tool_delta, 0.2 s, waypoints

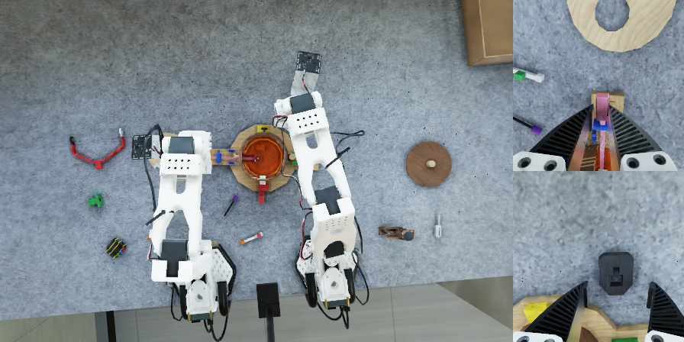R 69 672 97, 2 100 0, 99 -2 -13, 39. L -101 653 41, 2 100 -3, 2 3 100, 8. Camera 696, -1 100 1, 100 1 0

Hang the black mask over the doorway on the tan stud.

R500500500500500500501 L486504495499500500492
